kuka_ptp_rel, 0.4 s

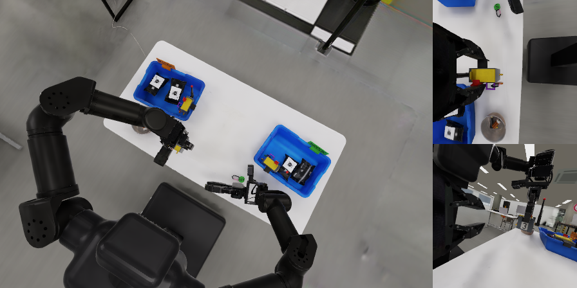R joints 119 -133 -75 -82 -93 29 66, 259 -52 127, -38 92 -9, 26 1 -96, 41. L joints -111 41 -133 -112 -15 -15 -54, 366 153 136, 3 0 -100, -4 100 0, 71. Camera 292 -82 1152, 15 9 -98, 52 -85 0

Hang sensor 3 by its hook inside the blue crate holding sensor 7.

R: GRIP(41.9)
L: PTP_REL {A1 -3.81, A2 0.72, A3 -1.83, A4 7.69, A5 -14.02, A6 -21.37, A7 10.87}
L: GRIP(29.7)
